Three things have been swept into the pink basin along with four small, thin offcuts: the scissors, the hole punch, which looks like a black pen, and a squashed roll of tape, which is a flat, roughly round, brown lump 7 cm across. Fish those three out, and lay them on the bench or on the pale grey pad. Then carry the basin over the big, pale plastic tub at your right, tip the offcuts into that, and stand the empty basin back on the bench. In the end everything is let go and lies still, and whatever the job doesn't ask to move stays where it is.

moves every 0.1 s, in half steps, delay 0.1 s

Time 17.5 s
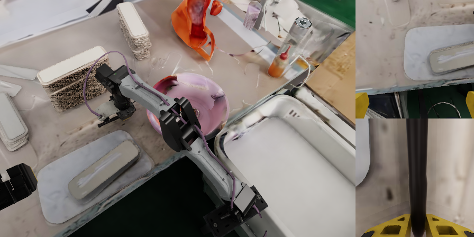C560 R455698370485599508445485582013 L416628279480589542586496550094

R508534496497500490490
R508532496499500491490
R508532496498500493490
R510530495499500491490
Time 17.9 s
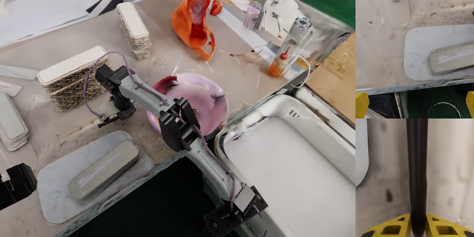C560 R455698370485599507445486582013 L416628279480589542586496550094

R510532495498500493490
R508528496498500493490
R508526496498500493490
R507522498500500494490
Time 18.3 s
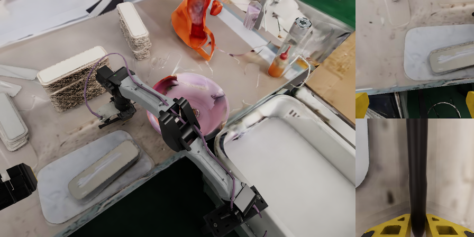C560 R455699370486599507445486582013 L416628279480589542586496550094

R508522496500500494490
R508522496500500494490
R508522496500500494490
R507518498500500494490
R505518498
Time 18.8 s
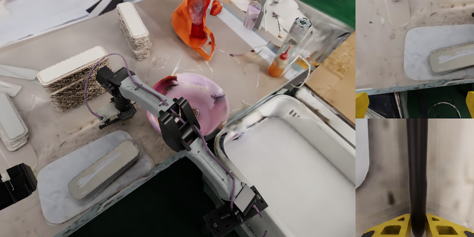C560 R455700370487599507445487582013 L416628279480589542586496550094

R505516498
R505516498
R505516498
R505516498
R505516498
R503516497
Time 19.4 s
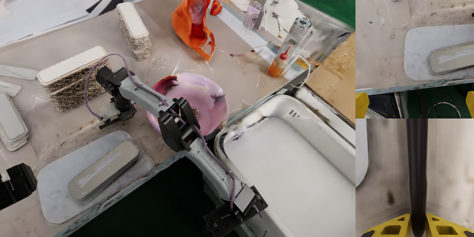C560 R456700370487599507445487582013 L416628279480589542586496550094

R503516497
R503514497
R503516497
R505516498
R503516497
R503522497
R503528497
R503530497
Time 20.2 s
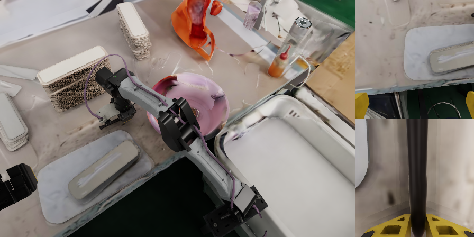C560 R456701370488599508444487582013 L416628279480589542586496550094

R503526499
R503526499498500499518
R503524499498500499518
R503524499496500499515
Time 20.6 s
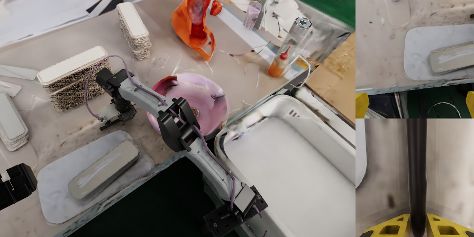C560 R455702371487599510445485582029 L416628279480589542586496550094

R507522492495500496500
R508522490493500495500
R508522490493500495500
R510502491493500495500
R508482490493500495500
R505440493495506502507
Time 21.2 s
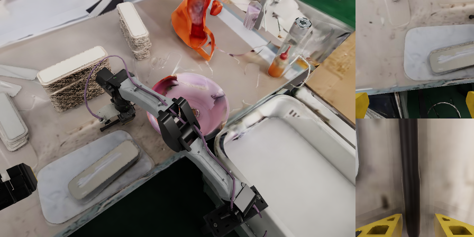C560 R455700371487599509445485582029 L416628279480589542586496550094

R505410493497512508507
R510386491498522516500
R513364488499530525500
R527338495501540532500
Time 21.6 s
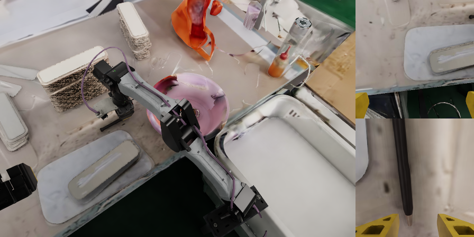C560 R456690370484598510450483585036 L416628279480589542586496550094

R535320504503548539500
R568350518499556538500
R599392526490562533500
R626442527481564523500
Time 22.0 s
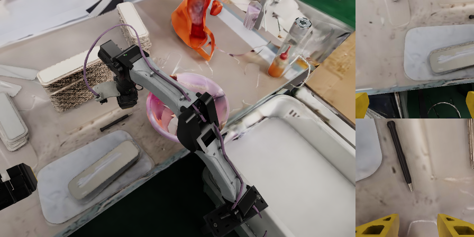C560 R466666370473595516475477594036 L416628279480589542586496550094

R628466530480562520500
R627480525479558518500
R625482520479556518500
R623492519480556520500
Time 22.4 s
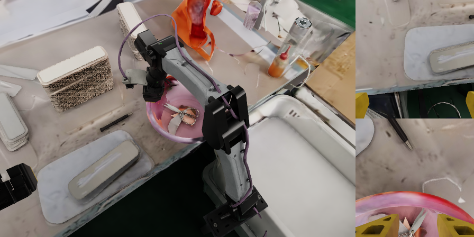C560 R490666375475596513507488599036 L416628279480589542586496550094

R619504518482558521500
R589536513486554520500
R555562512492550523500
R517562511499534519500
